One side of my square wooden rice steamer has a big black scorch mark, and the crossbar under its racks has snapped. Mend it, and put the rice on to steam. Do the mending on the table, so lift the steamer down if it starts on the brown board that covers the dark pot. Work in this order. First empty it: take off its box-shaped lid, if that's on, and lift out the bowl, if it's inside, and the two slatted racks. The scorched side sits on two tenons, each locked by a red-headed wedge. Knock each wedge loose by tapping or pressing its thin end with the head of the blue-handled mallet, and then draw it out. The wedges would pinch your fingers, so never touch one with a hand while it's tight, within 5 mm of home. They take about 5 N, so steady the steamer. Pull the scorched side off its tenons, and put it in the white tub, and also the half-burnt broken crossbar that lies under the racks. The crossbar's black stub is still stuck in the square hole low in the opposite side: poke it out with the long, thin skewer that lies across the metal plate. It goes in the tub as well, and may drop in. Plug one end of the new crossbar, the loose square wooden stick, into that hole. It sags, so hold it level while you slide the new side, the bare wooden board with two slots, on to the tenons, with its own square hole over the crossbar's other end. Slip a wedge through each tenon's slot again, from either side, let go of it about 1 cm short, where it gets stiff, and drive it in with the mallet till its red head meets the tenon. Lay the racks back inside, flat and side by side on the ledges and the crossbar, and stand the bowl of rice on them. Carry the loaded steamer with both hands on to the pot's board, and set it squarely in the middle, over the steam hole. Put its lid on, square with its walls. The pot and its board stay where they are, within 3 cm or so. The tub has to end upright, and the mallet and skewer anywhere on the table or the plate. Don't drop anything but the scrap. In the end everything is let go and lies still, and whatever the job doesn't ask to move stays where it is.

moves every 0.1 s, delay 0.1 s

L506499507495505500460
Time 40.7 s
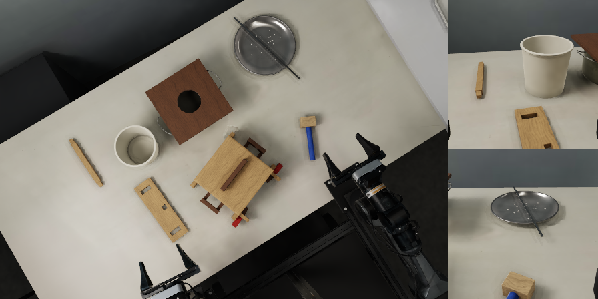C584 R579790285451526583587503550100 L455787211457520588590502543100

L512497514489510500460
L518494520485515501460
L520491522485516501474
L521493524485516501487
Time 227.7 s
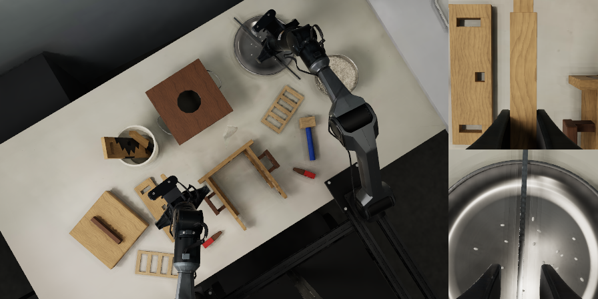C584 R531817367471591530569498572026 L470795245483597519580502560015

L527511493499500500490
L531511492
L538513491500501500490
L527511492
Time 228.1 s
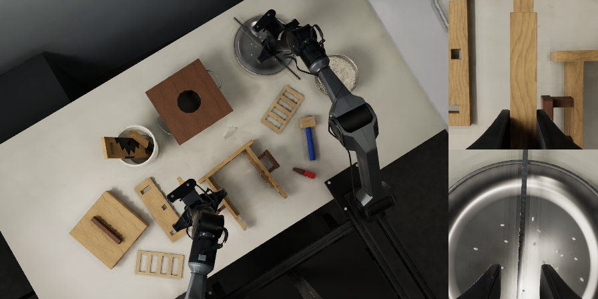C584 R531817367471591530569498572026 L481797243483597519580503559015

L527511493
L531512493501500500490
L538515492
L527514494
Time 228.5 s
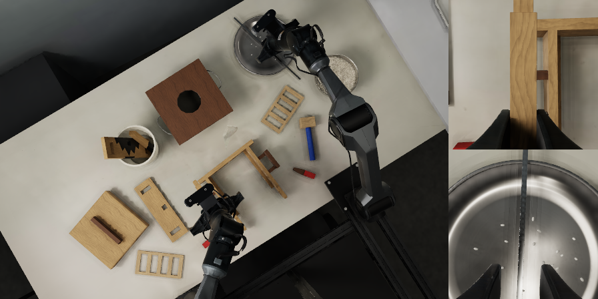C584 R531817367471591530569498572026 L492799241484596521581501559015

L526518498500500500490
L529522501
L535527503501499501490
L525521502
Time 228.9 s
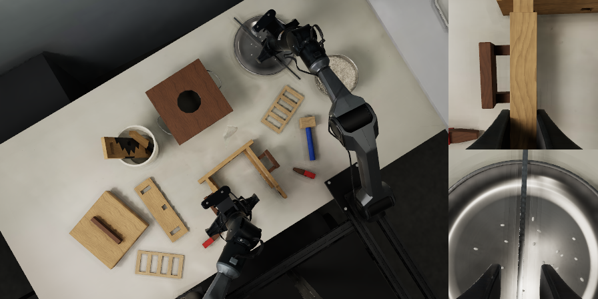C584 R531817367471591530569498572026 L502803240484596522581501559015

L521523509
L520527515501499500490
L523533519502499500490
L517526514
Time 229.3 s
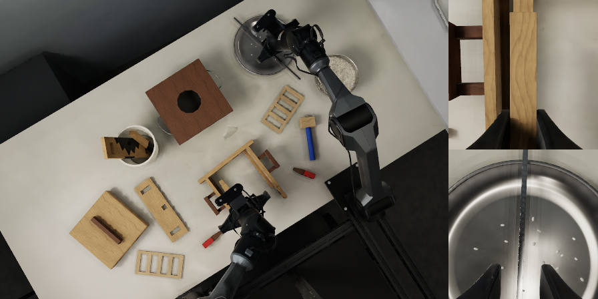C584 R531817367471591530569498572026 L510811243482596522580501560015

L513527514
L511529515501499500490
L511530515
L509527514
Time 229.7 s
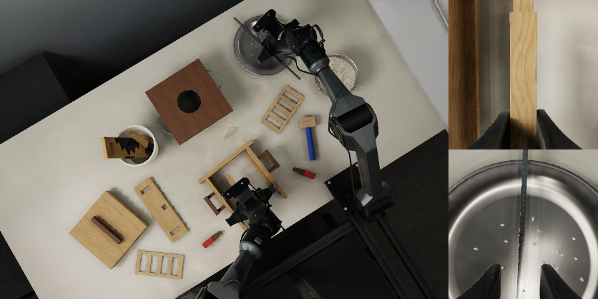C584 R531817367471591530569498572026 L514820247482596523579500561015

L507520510
L505518507
L503517505
L502516503
